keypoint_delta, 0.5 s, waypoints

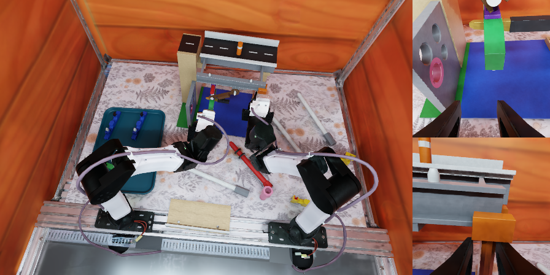R 198 700 540, 18 -13 98, 98 -10 -19, 21. L 8 801 489, 11 40 91, 99 6 -15, 34. Camera 940, 1 88 47, 100 -2 0

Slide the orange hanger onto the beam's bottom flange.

R482494502494494500503494498 L500500500504500499496500501
